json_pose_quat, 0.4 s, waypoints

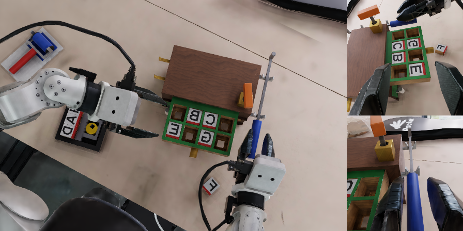R 307 -108 119, 92 29 -26, 28 -96 -9, 27. L 239 61 179, 28 -83 -49, -96 -23 -15, 48. Camera 146 -27 832, 17 10 -98, 50 -87 0
{"right": {"position": [0.307, -0.108, 0.119], "rotation": [0.119, -0.790, -0.086, -0.595], "gripper": 0.027}, "left": {"position": [0.239, 0.061, 0.179], "rotation": [0.259, 0.654, -0.563, 0.434], "gripper": 0.048}}

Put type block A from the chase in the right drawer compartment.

{"right": {"position": [0.308, -0.161, 0.153], "rotation": [0.151, -0.778, -0.025, -0.609], "gripper": 0.028}, "left": {"position": [0.236, 0.076, 0.190], "rotation": [0.192, 0.574, -0.633, 0.483]}}
